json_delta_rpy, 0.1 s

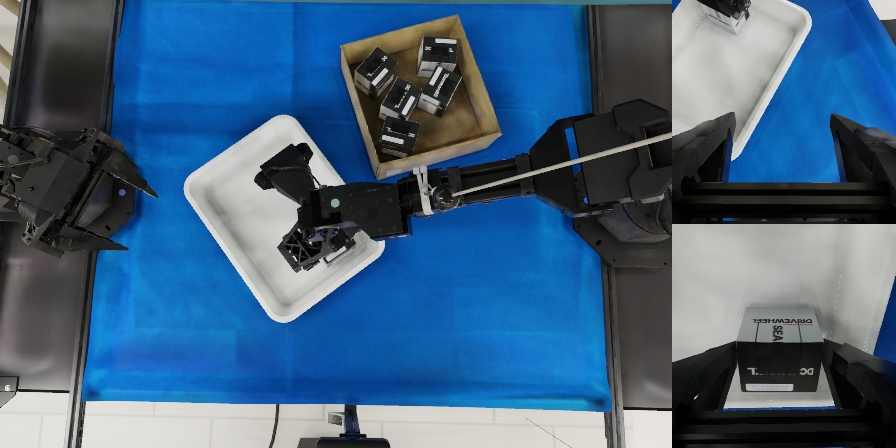R -73 36 55, 1 -1 -100, 62 -78 2, 58. L -81 283 224, -28 -64 -72, -91 40 0, 70. Camera -199 18 877, 18 1 -98, 3 -100 -1

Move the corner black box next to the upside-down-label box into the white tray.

{"right": {"position": {"x": 0.0, "y": 0.1, "z": 0.3}, "grip": 0.79}}
